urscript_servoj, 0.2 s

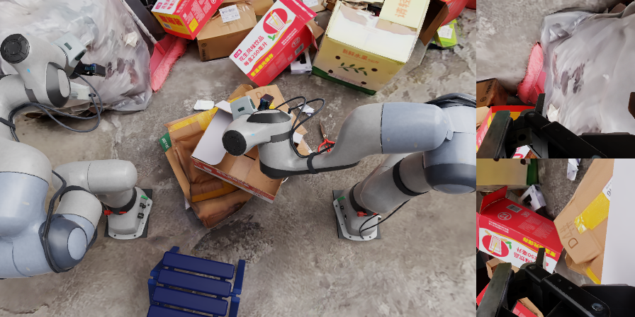R joints 46 -11 33 -129 -42 103 30, 246 -74 335, 67 -31 -67, -60 31 -74, 87. L joints 4 -62 7 -158 2 126 9, 352 530 407, 49 0 -87, 1 100 1, 87. Camera -302 19 1228, 38 0 -92, 1 -100 0
servoj([0.8038, -0.1943, 0.5743, -2.2469, -0.7272, 1.8022, 0.5297]) # right
rq_move(2) # right
servoj([0.0675, -1.0878, 0.1148, -2.7582, 0.0307, 2.1923, 0.1531]) # left
rq_move(2) # left

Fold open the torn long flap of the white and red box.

servoj([0.7765, -0.2722, 0.4838, -2.2620, -0.6894, 1.8457, 0.3647]) # right
rq_move(0) # right
rq_move(0) # left
